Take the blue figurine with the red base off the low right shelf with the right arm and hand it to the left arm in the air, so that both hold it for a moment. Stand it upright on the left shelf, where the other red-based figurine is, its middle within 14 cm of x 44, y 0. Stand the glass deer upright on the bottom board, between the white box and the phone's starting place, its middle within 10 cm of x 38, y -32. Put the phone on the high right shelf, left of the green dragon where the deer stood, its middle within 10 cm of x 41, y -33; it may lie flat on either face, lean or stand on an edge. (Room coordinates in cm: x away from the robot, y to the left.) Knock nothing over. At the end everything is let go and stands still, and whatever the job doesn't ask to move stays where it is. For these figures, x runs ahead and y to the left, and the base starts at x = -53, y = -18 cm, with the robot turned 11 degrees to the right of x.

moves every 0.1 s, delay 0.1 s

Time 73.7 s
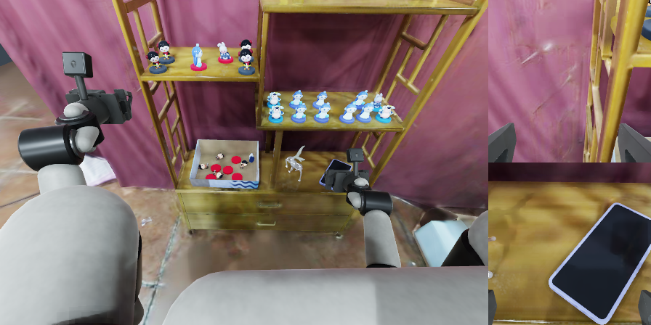C544 R585646384500551586600498501089e563614259 L421569377499518598600498501063e448605264

R499501498e504499498
R502501498e517497496
Re499499500
Re511498498
Re495500500
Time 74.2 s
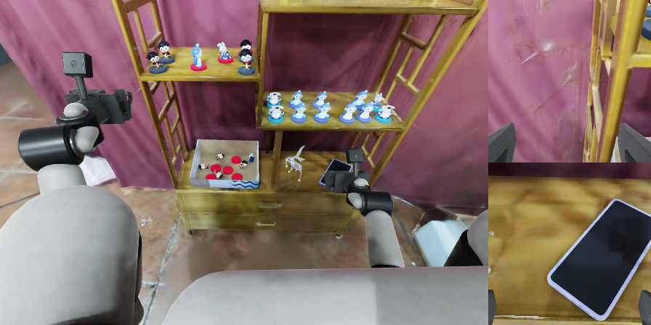C544 R585647384500552586600500500089e565613259 L421569376499518598600498501063e448605264

R502500499e509498498
Re493500501
R502500499e507498498
Re493500501
R502499499e508498499
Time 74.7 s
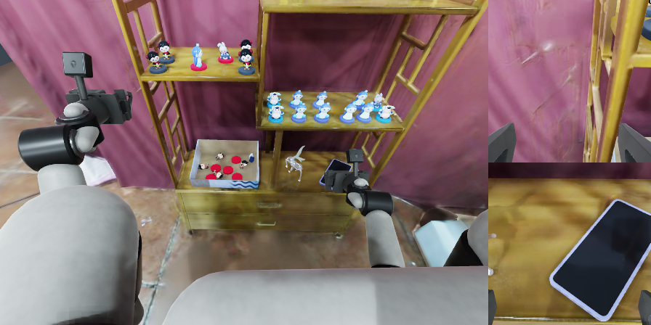C544 R586647384500552585600498501089e566613259 L421569377499518598600498501063e448605264

R498499501e493500501
R502499500e507498499
R498499500e492500501
R502500499e507498498
R498499501e493500501
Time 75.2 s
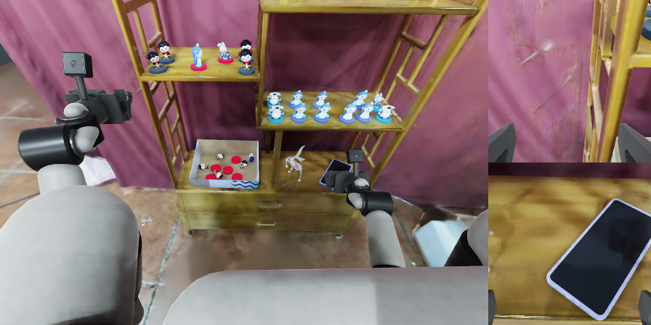C544 R585647384500552586600500500089e566613259 L421569376499518598600498501063e448605264

R502499499e508498499
Re492500501
Re507498499
R498499501e493500501
Re507498499
